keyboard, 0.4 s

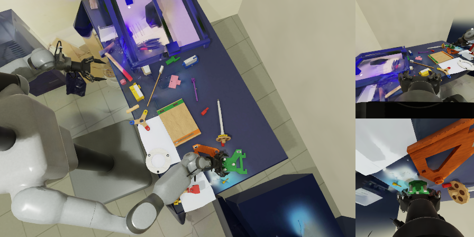R 285 1329 80, 70 71 1, -1 0 100, 89. L -377 1135 548, 82 56 10, 10 4 -99, 89. Camera 1344, 0 97 25, 100 0 0

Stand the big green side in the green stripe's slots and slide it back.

R> d5 f5 l1 x40
